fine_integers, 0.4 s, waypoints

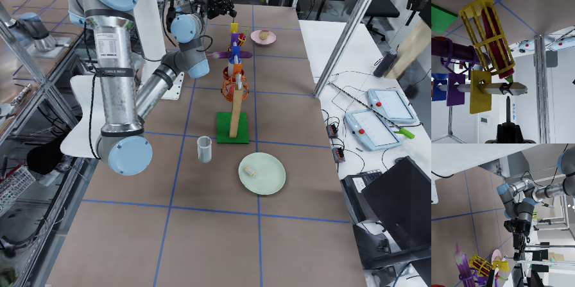R 285 -167 503, 6 92 -39, 16 38 91, 50. L 424 172 388, 75 -65 -14, 66 75 0, 18. Camera 406 -1129 996, -2 57 -82, 100 7 2
28534,-16668,50311,-2560,-25769,-17071,4981,42448,17241,38828,6137,16278,-5294,1761

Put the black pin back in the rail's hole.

28533,-16680,50313,-2544,-25758,-17087,5012,42467,17247,35872,6128,16268,-5310,0
